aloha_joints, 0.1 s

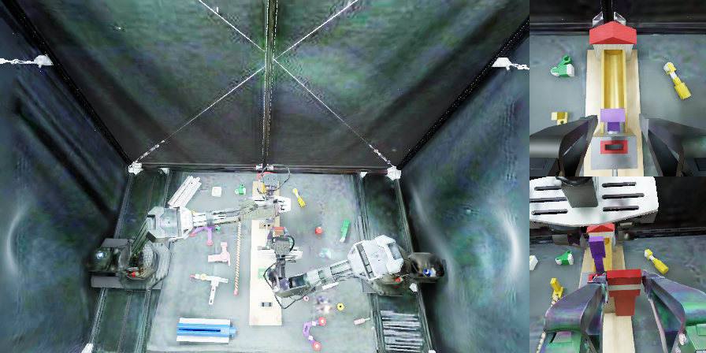R joints 14 23 9 -70 94 128, 91 -49 188, 97 0 -26, 0 -100 0, 31. L joints 13 29 -22 30 75 -83, 217 -14 145, 50 -1 -87, 0 -100 1, 45. Camera -208 17 1216, 45 -1 -89, 2 -100 2
[0.231, 0.512, -0.386, 0.524, 1.316, -1.456, 0.74, 0.250, 0.402, 0.150, -1.218, 1.643, 2.237, 0.52]

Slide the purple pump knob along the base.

[0.233, 0.515, -0.377, 0.527, 1.313, -1.459, 0.72, 0.250, 0.402, 0.150, -1.218, 1.643, 2.237, 0.00]
